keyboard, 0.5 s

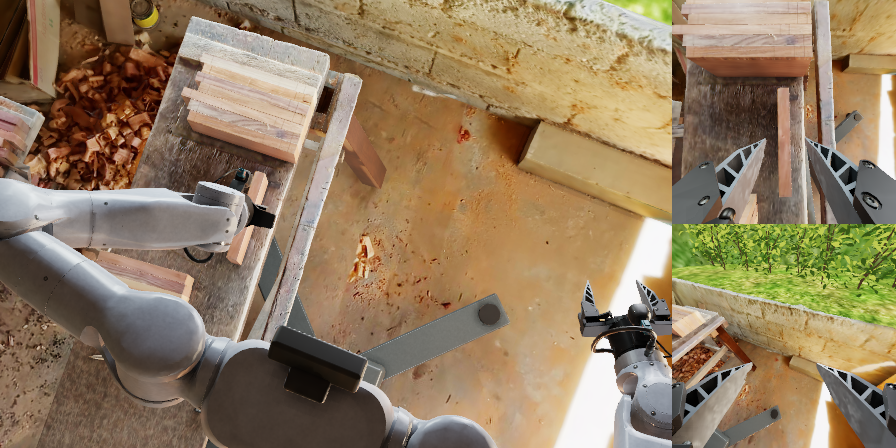R 457 1373 145, 0 57 82, 100 -2 1, 78. L -170 1521 302, 7 96 26, 95 1 -30, 47. Camera 1646, 0 98 18, 100 0 0

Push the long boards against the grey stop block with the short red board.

L> d15 r43 w13 i6 l2
